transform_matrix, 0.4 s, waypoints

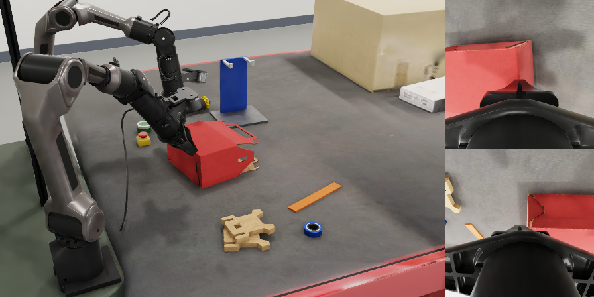R 295 -129 125, 53 1 -85, -13 99 -7, 0. L 342 79 107, 5 -32 -95, -7 94 -32, 0. Camera -63 -1136 692, 35 81 -47, 92 -40 0
right matrix: -0.837 -0.128 0.531 0.295 -0.145 0.989 0.011 -0.129 -0.527 -0.068 -0.847 0.125; gripper: 0.000
left matrix: -0.996 -0.067 0.054 0.342 -0.081 0.945 -0.318 0.079 -0.030 -0.321 -0.947 0.107; gripper: 0.000

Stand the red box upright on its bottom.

right matrix: -0.985 -0.141 0.103 0.360 -0.114 0.967 0.230 -0.143 -0.132 0.215 -0.968 0.117
left matrix: -0.978 -0.152 0.141 0.345 -0.198 0.892 -0.406 0.101 -0.064 -0.425 -0.903 0.085
